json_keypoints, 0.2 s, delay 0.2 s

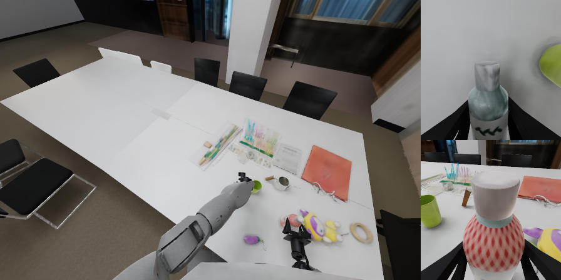R 294 -386 126, 95 -26 -18, -26 -97 1, 60. L 480 -126 63, 17 -2 -98, -7 -100 1, 40. Base. Camera 156 59 1007, 63 1 -78, 1 -100 -1
{"right": {"points": [180.5, -355.0, 147.3, 304.9, -347.5, 125.7, 284.1, -424.5, 126.4]}, "left": {"points": [458.9, -123.9, 181.0, 477.3, -156.0, 62.9, 481.7, -96.2, 62.6]}, "base": [0.0, 0.0, 0.000]}

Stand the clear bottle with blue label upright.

{"right": {"points": [179.5, -353.4, 147.3, 299.5, -361.7, 125.9, 287.5, -406.6, 126.2]}, "left": {"points": [459.0, -123.5, 180.8, 478.9, -135.6, 62.6, 480.3, -115.7, 62.5]}}
